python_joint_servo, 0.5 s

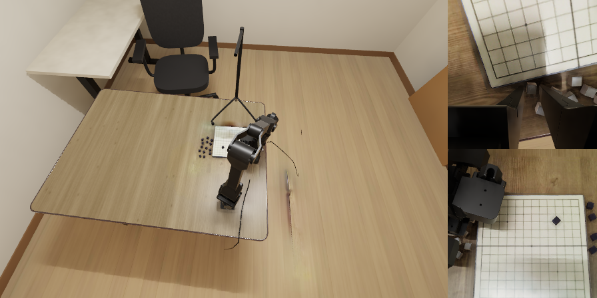R joints -26 100 58 -49 -8 -103, 264 -105 17, 4 13 -99, 97 -23 1, 18. Camera -199 3 865, 48 4 -88, 9 -100 0
arm.servo_j([-0.458, 1.745, 1.012, -0.860, -0.138, -1.801])
arm.gripper.move(0.018)

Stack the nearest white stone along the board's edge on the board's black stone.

arm.servo_j([-0.455, 1.754, 1.011, -0.855, -0.135, -1.792])
arm.gripper.move(0.004)
